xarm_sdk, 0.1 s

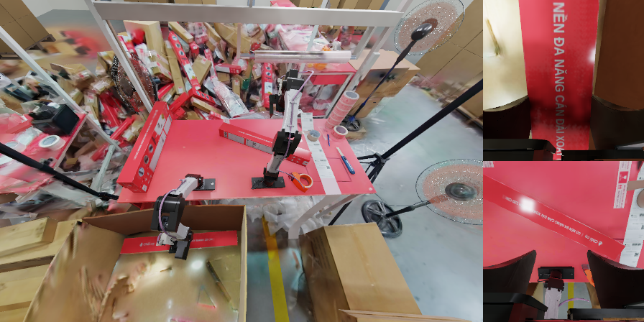R 276 -266 325, 50 0 -86, -2 -100 -1, 87. L -294 326 -171, -1 57 -82, 100 2 0, 75. Camera -415 1 902, 55 -6 -83, -5 -100 3
right.set_servo_cartesian([275.9, -266.2, 325.0, -179.7, -30.2, -1.2])
right.set_gripper_position(850)
left.set_servo_cartesian([-293.9, 325.8, -171.3, 179.7, -34.7, 91.1])
left.set_gripper_position(731)

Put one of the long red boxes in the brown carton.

right.set_servo_cartesian([276.0, -266.2, 325.1, -179.7, -30.2, -1.2])
left.set_servo_cartesian([-292.3, 331.7, -173.2, 178.5, -36.2, 91.0])
left.set_gripper_position(327)
